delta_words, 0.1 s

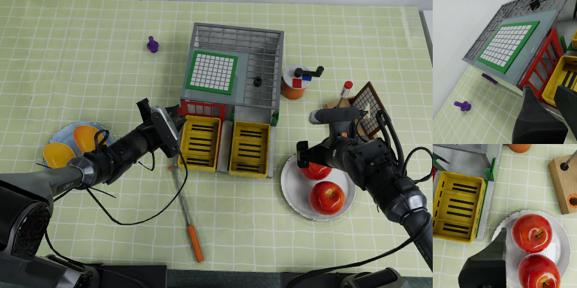R 235 707 280, -1 90 44, 100 -3 8, 94. L -93 738 381, 56 41 72, 44 59 -68, 30. Camera 850, 0 92 38, 100 0 0

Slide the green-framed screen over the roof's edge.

R left 9 up 11 away 26 tipaway 2 cw 3 open 1 L left 7 up 2 away 5 tipaway 5 cw 2 tipleft 2 open 1
